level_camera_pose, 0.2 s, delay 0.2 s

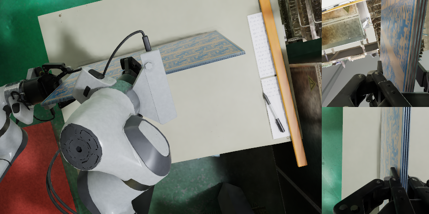R -87 732 -11, 15 95 28, 24 24 -94, 10. L -287 870 -22, 97 -1 26, -25 -25 93, 50. Camera 1867, -6 99 -12, 100 6 0
R478683247515595528524524406010 L428718245597499526475475593050

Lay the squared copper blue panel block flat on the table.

R478677246515595529524525406000 L418717241597500526475476594088
